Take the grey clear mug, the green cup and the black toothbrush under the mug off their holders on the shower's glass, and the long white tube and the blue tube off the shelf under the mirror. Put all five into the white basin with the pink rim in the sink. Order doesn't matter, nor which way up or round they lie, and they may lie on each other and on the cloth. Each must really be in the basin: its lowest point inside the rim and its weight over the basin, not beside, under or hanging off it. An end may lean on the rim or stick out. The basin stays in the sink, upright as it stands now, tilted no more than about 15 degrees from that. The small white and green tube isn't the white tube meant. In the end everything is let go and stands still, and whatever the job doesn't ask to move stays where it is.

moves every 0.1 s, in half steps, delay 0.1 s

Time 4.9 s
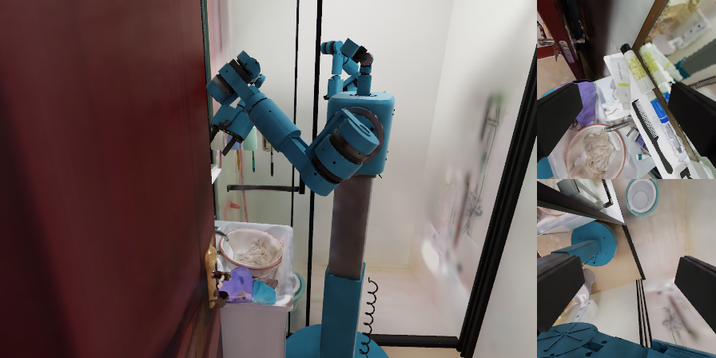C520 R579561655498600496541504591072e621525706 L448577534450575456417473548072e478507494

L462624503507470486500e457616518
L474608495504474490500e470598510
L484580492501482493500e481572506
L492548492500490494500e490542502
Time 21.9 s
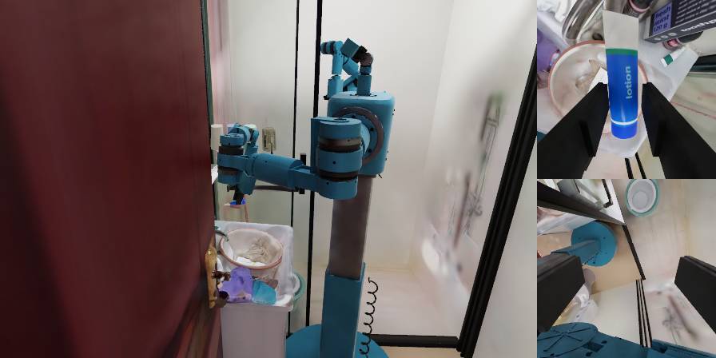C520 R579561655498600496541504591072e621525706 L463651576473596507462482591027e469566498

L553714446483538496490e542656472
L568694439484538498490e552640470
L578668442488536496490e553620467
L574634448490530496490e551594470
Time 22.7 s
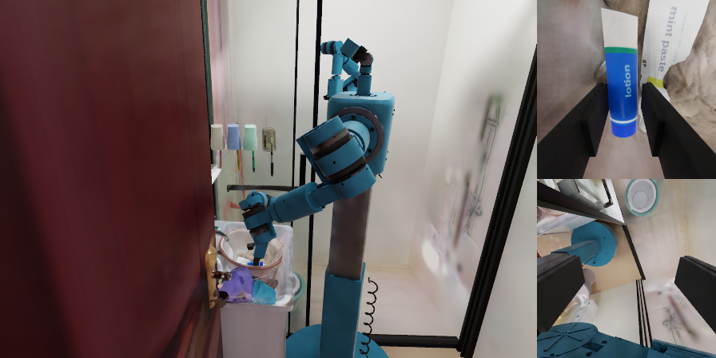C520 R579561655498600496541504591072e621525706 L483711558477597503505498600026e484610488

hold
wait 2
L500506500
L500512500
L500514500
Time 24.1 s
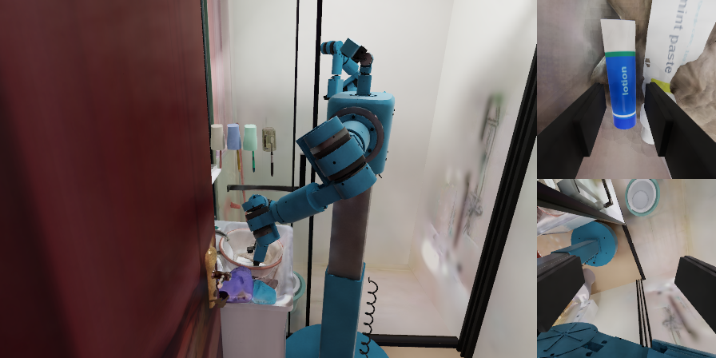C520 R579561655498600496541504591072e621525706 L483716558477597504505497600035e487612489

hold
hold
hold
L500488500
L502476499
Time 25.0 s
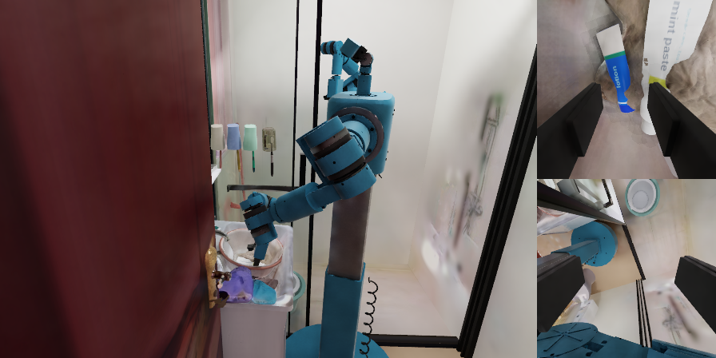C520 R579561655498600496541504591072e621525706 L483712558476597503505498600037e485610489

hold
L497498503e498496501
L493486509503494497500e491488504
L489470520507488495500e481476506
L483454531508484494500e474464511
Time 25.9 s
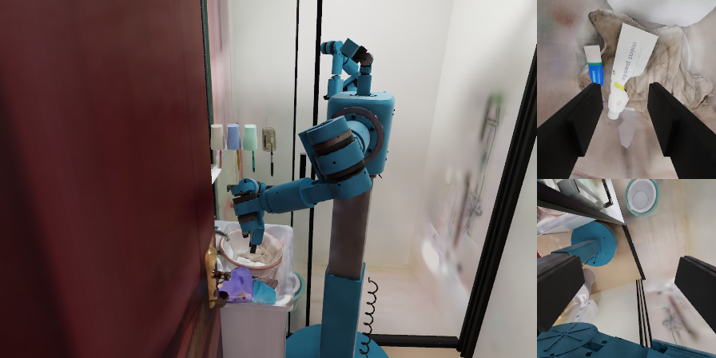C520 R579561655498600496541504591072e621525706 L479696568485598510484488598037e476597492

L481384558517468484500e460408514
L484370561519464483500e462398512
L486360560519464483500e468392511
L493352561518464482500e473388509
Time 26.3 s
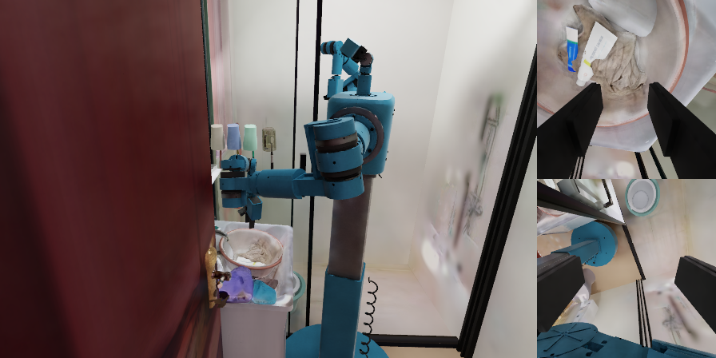C520 R579561655498600496541504591072e621525706 L476670581494598520456479588037e468577495

L498348559518462480500e482386508
L510344554517464478500e488382503
L514342550517464478500e495382498
L520342548517466478500e502384495
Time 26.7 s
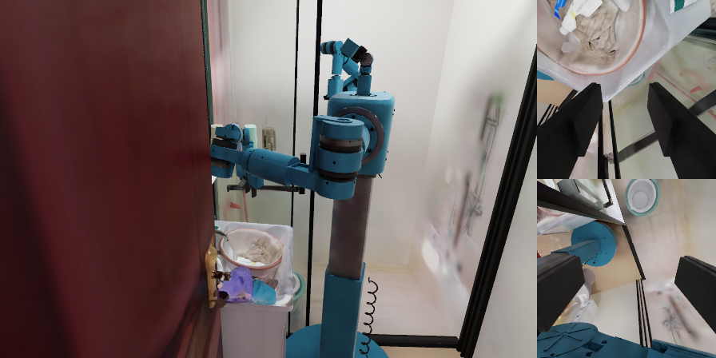C520 R579561655498600496541504591072e621525706 L478637593503595532430479568037e465553496

L524346542517468478500e508388492
L530354535514470477500e513398490
L533362532513472479500e520404490
L533374527512474482500e522414491
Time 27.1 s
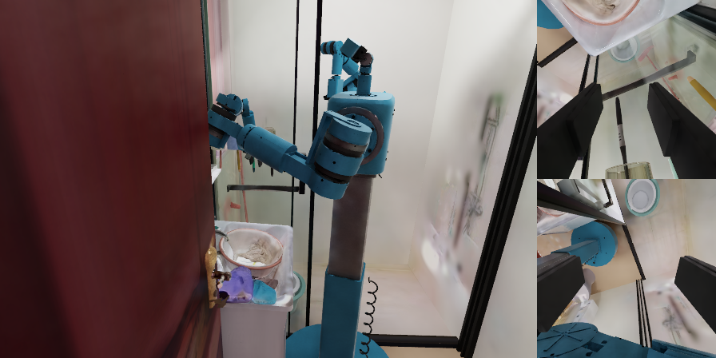C520 R579561655498600496541504591072e621525706 L485605602511589545412488546037e466530494

L533388521510478483500e524426490
L528408516508482484500e522438491
L522428512506486489500e518452492
L516448508503492492500e516466496
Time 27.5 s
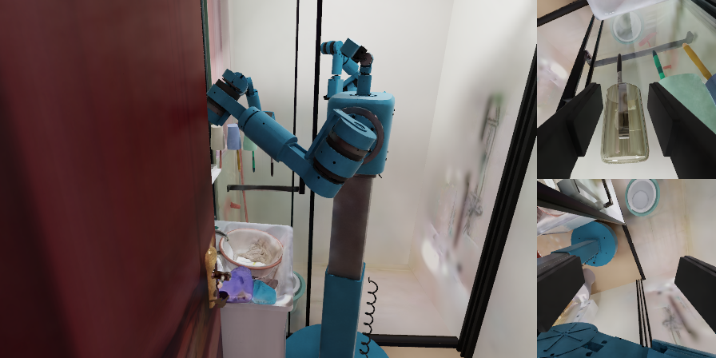C520 R579561655498600496541504591072e621525706 L492583606515584553405498531037e470515492

L510468504502496495500e509480496
L501490502e504494498
hold
hold
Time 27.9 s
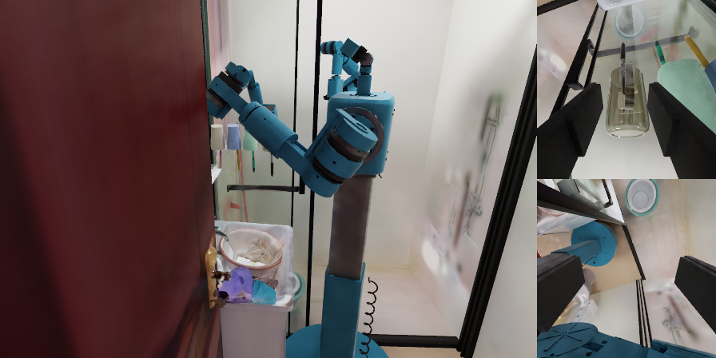C520 R579561655498600496541504591072e621525706 L494578607516583554404501528037e472511491

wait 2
L499510507500500500495
L496520512500500500495
L498518512
L501518513
L504520516
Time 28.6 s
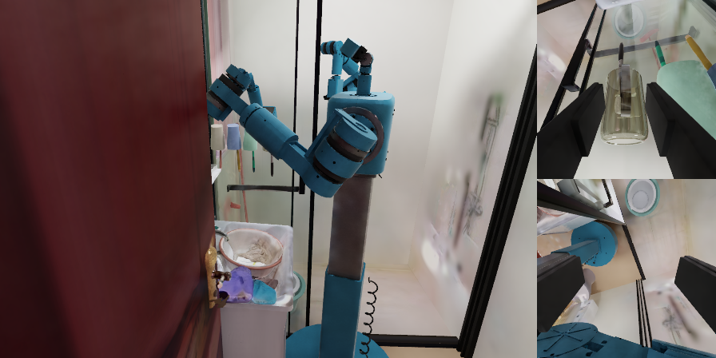C520 R579561655498600496541504591072e621525706 L493581609516583554404500527034e473513493

L505522517
L505522517
L504522516
L503512507500500500467
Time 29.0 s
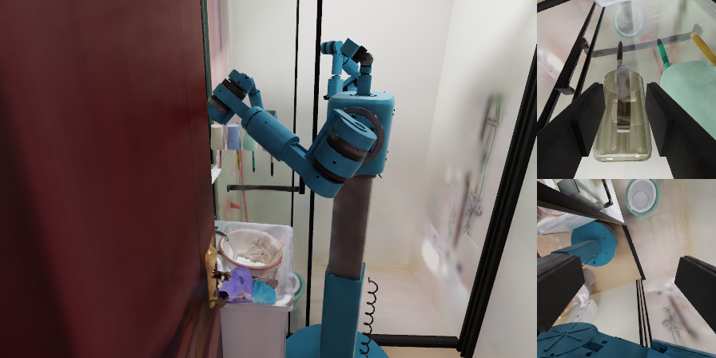C520 R579561655498600496541504591072e621525706 L494585613516583554404500527033e474516496

L501504502500500500467
L500500500500500500480
L500500500500500500491
L500500500500500500491
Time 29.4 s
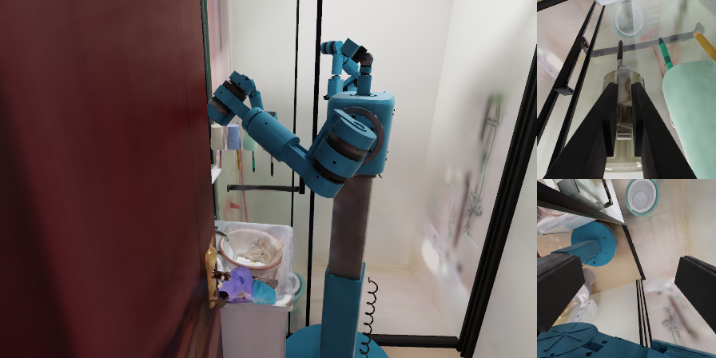C520 R579561655498600496541504591072e621525706 L494586613516582554404501527010e474517497

L500500500500500500491
L500488500
L499476498
L499472498
L500472500
L499472498
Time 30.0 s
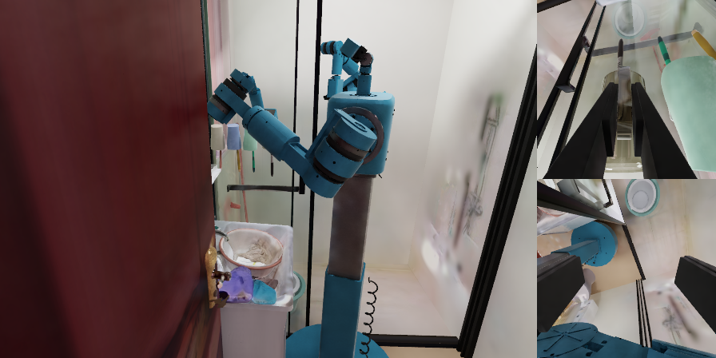C520 R579561655498600496541504591072e621525706 L494583613516583554404501527010e475516497

L499470498
L500482500
L500480500
L501474497
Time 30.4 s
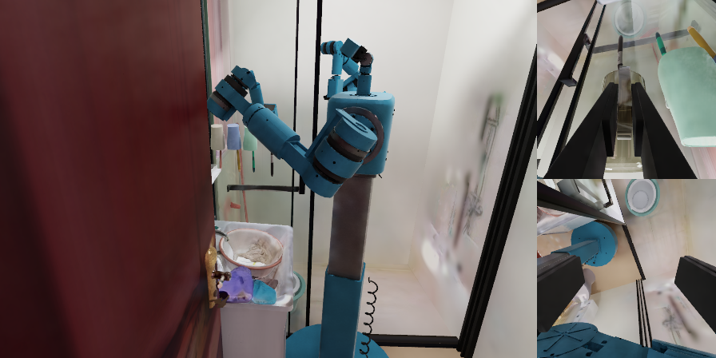C520 R579561655498600496541504591072e621525706 L494577613516583554404501527010e476513497

L499472498
L499472498
L500472500
L500472500
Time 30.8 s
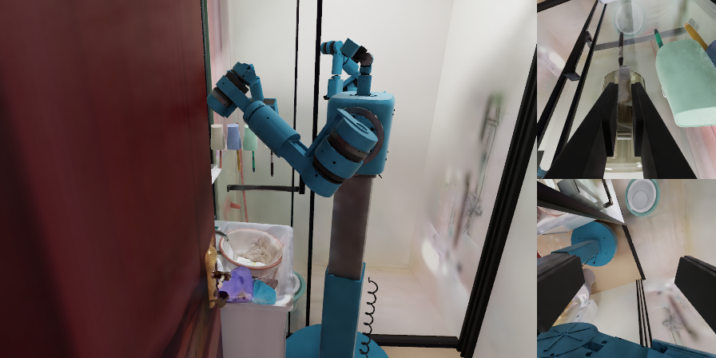C520 R579561655498600496541504591072e621525706 L494572612516583554404501527010e477511496

L500480500
L500492500
hold
hold
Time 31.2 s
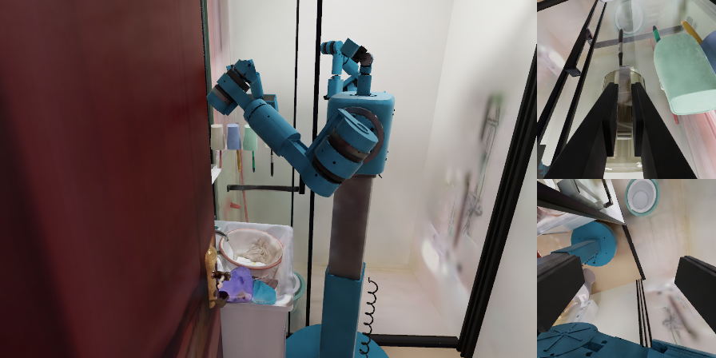C520 R579561655498600496541504591072e621525706 L494568612516583554404501527010e477510496

hold
L504498494499500498491e497502499
L513488479493498494491e490510496
L517476463488492488491e483522496
L509470449484488483491e475532491
L491468437481482480491e470538491
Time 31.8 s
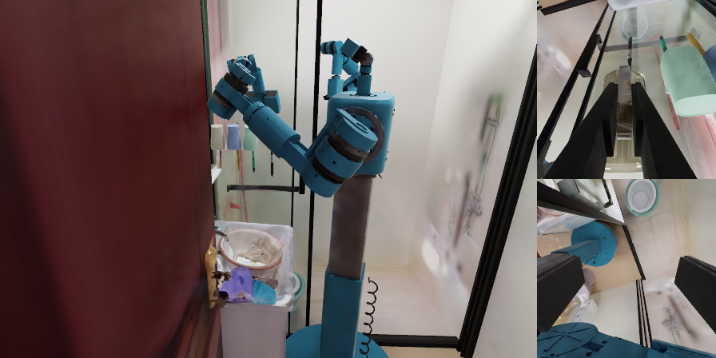C520 R579561655498600496541504591072e621525706 L497565606519585548403508523010e475513495

L479468433481476480491e469540489
L468476438482474482491e472540490
L470486448485478485491e477534492
L480494467492488490491e484522493
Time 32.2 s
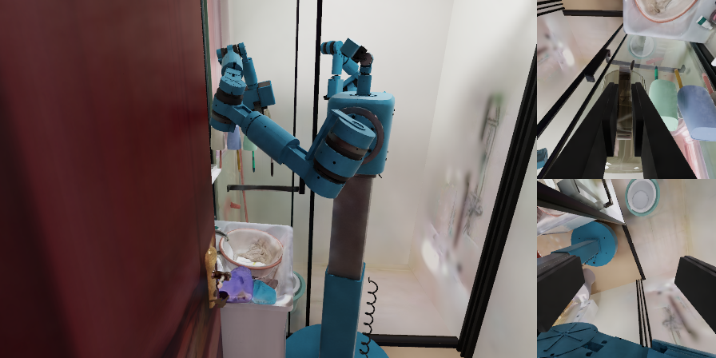C520 R579561655498600496541504591072e621525706 L491559592523589539403523503010e469520493

L494496490498496496491e494508496
hold
hold
hold
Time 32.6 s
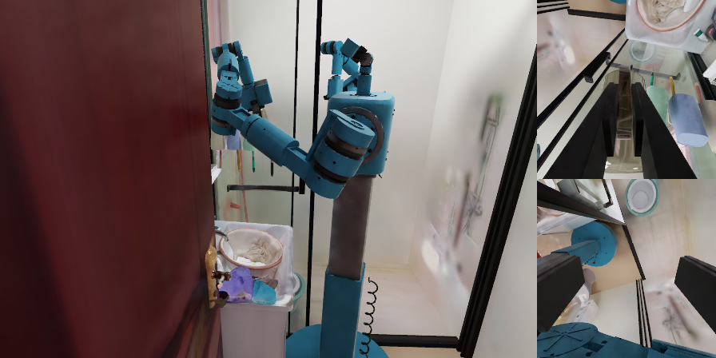C520 R579561655498600496541504591072e621525706 L489558589524589538403526499010e468523493

hold
L494510500498498501491e498506501
L481538501494494502491e494518502
L466574501492488506491e488536503
L450608499489482509491e484554502
L440638497486480512491e482570503
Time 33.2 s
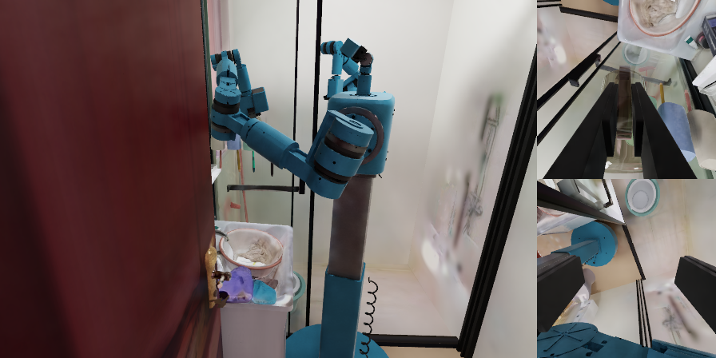C520 R579561655498600496541504591072e621525706 L483570589518592536403523491010e466528493

L439664488485480515491e484584502
L439682482485478517491e485596500
L446696475484480519491e491606499
L460704467484484519491e497614499
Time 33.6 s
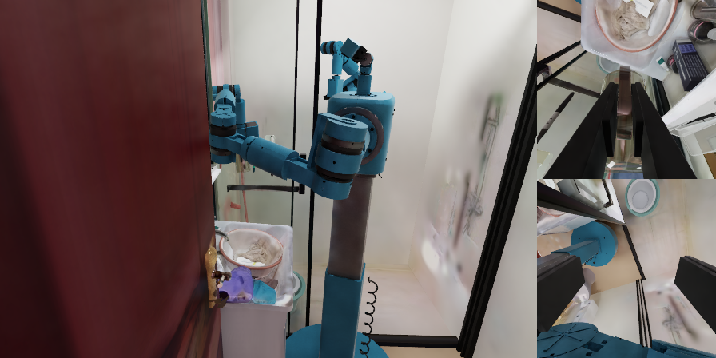C520 R579561655498600496541504591072e621525706 L469606587500596527404508473010e463547494

L475706465489486520491e504620494
L493700462491490521491e511622489
L516692459494496518491e521620487
L535680464498500516491e527618482
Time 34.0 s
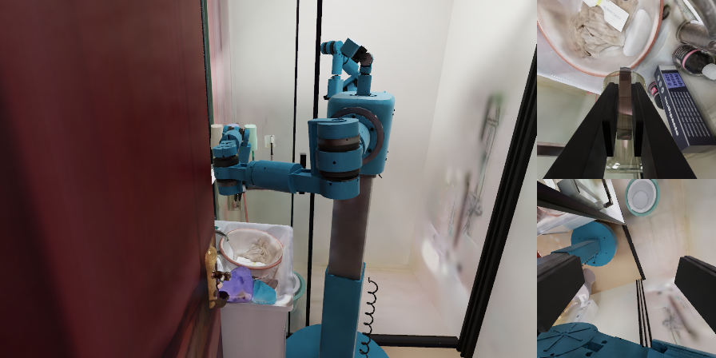C520 R579561655498600496541504591072e621525706 L463648580482596519408490463010e465571492

L552662468501504513491e534610482
L568646472504508509491e537604480
L579628476508508508491e541594479
L585606480509510505491e541582479
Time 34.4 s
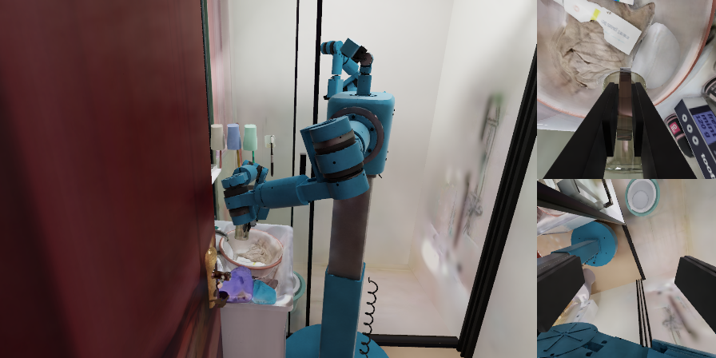C520 R579561655498600496541504591072e621525706 L474682574473593523408482465010e472594489

L583586481506510500491e537568480
L575566487506508498491e533552484
L557546492506506500491e526538489
L534526494e514522492
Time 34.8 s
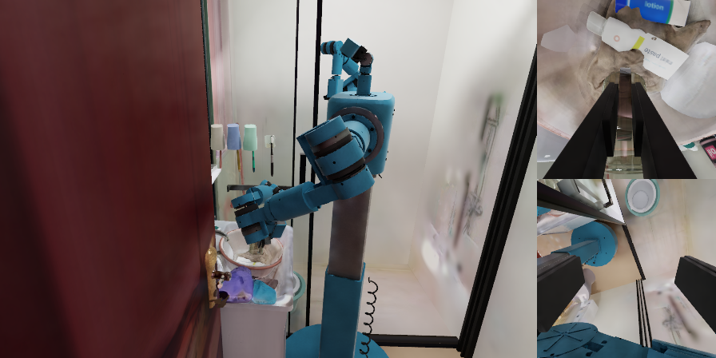C520 R579561655498600496541504591072e621525706 L490698571473592530406482470010e479607485

L514508497e506508498
hold
hold
hold
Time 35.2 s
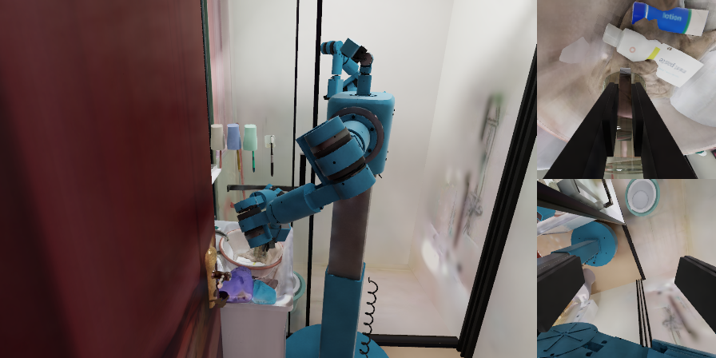C520 R579561655498600496541504591072e621525706 L493701570474592530406483471010e481610484

hold
L500512500
L500524500
L500526500
L500516500
L500506500500500500523
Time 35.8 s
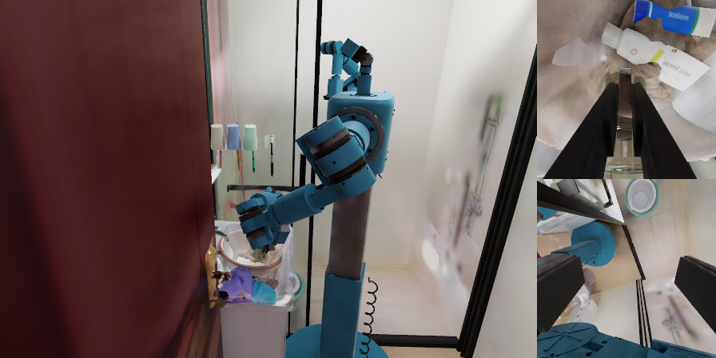C520 R579561655498600496541504591072e621525706 L493704571473591531406483470010e482611484

L500502500500500500523
L502500499500500500515
hold
hold
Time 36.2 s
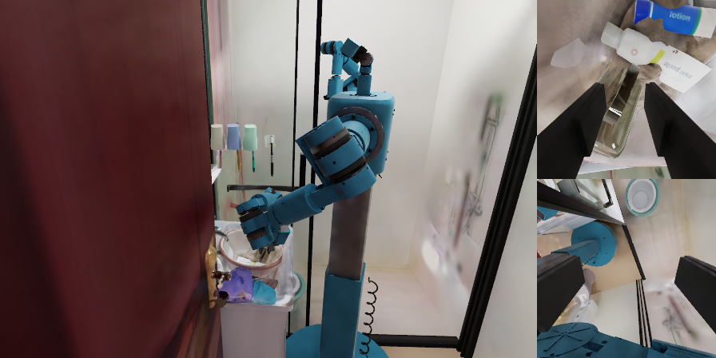C520 R579561655498600496541504591072e621525706 L493705571473591531406483470032e482611484

hold
L500488500
L500476500
L500474500
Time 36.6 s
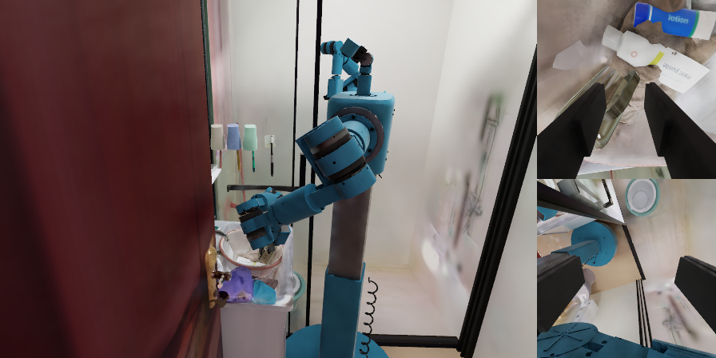C520 R579561655498600496541504591072e621525706 L493704570473591531406482470032e482611484

L500472500
L498472501
L501472502
L500472500
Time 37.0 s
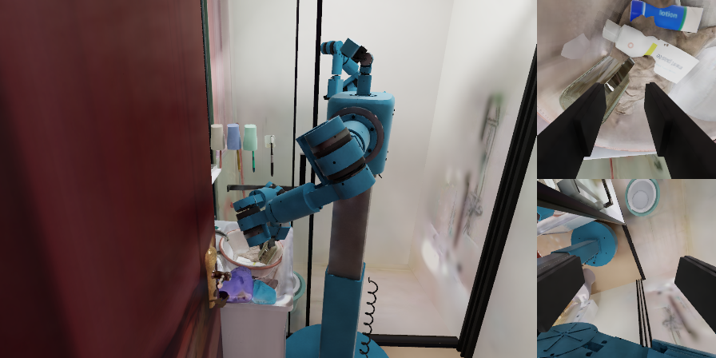C520 R579561655498600496541504591072e621525706 L493697571473591531406482471032e479608484

L500472500
L498486501
L498496501
hold
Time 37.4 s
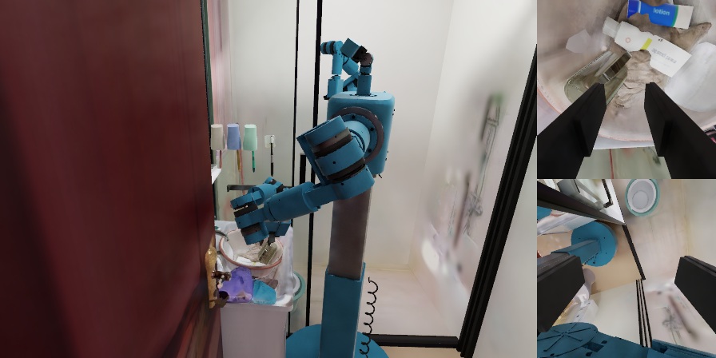C520 R579561655498600496541504591072e621525706 L493694571473591531406482471032e478607484

hold
L512484523507504497500e502502499
L536440582527514493500e506506498
L560378644550524490500e510512498
L564310677569528489500e516518498
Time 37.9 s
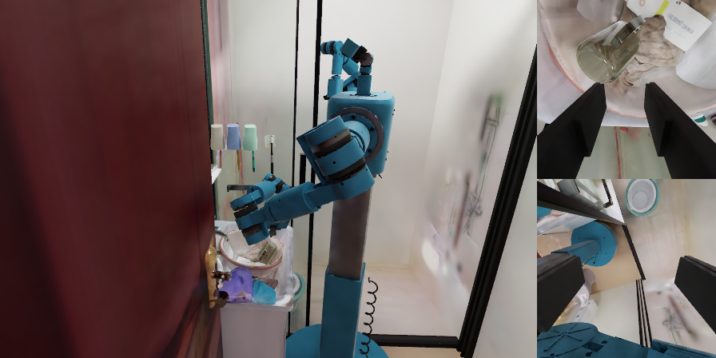C520 R579561655498600496541504591072e621525706 L497683583479586546404490475032e478608484

L549256670578526496500e518522497
L526224641582518499500e521524498
L501234597575512504500e521522498
L483280553561506505500e516518496
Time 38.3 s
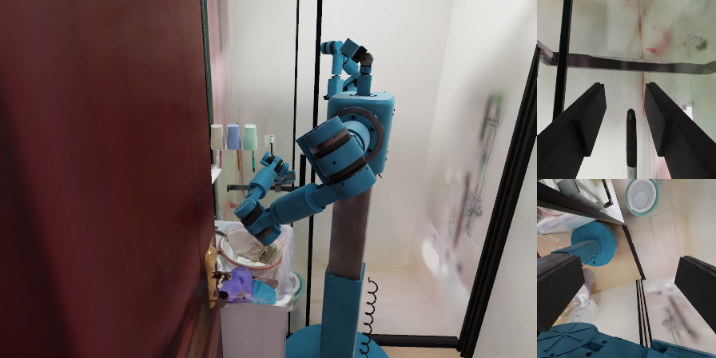C520 R579561655498600496541504591072e621525706 L505623619493539592400501492032e482612483

L481364521536500504500e510512498
L491450504513500501500e504504500
L500492500
hold
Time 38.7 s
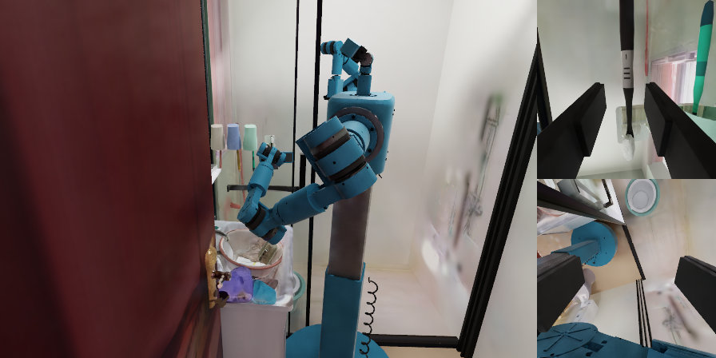C520 R579561655498600496541504591072e621525706 L504605622493523597400500493032e484614483

hold
hold
L496510506
L492520512
L493520514
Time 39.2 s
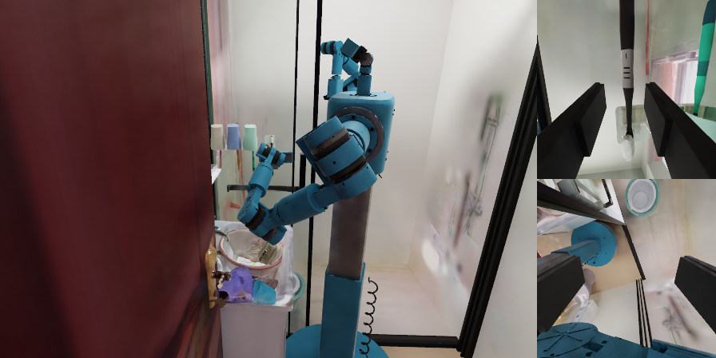C520 R579561655498600496541504591072e621525706 L503606623494522597400501493032e484614483

L497514519
L497508523
L498506527
L498506527
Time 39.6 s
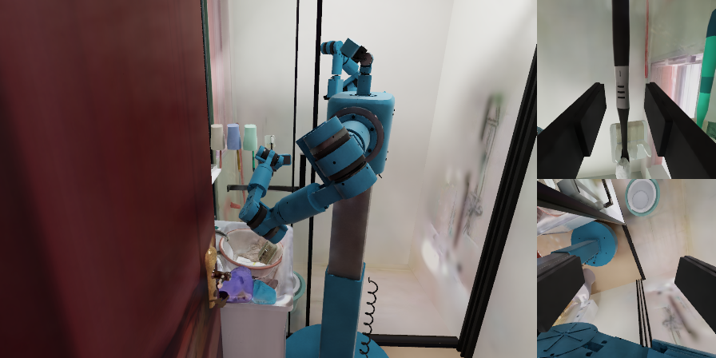C520 R579561655498600496541504591072e621525706 L502609627493523597400501493032e485614485

L500504515
L500500504498500501468
L500500500500500500468
L500498500501500502481e511508500
